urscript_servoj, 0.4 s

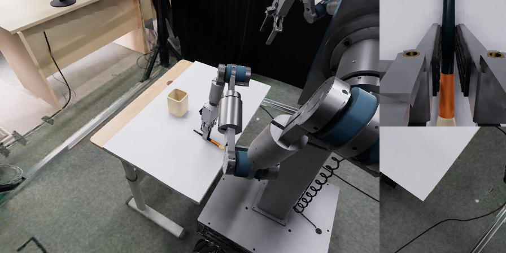R joints 144 -47 -95 -118 72 141 3, 338 -409 300, 23 3 -97, 59 -80 11, 93. L joints -105 -103 153 -88 -2 101 -55, 382 63 38, 11 -3 -99, -16 -99 1, 11. Camera 87 703 856, 35 -58 -73, -86 -51 0
servoj([2.5062, -0.8160, -1.6574, -2.0537, 1.2553, 2.4603, 0.0449]) # right
rq_move(2) # right
servoj([-1.8252, -1.7948, 2.6689, -1.5336, -0.0422, 1.7687, -0.9553]) # left
rq_move(226) # left

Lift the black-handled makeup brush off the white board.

servoj([2.5131, -0.8221, -1.6613, -2.0516, 1.2534, 2.4630, 0.0477]) # right
servoj([-1.8327, -1.7995, 2.6678, -1.5585, -0.0475, 1.8018, -0.9574]) # left
rq_move(255) # left
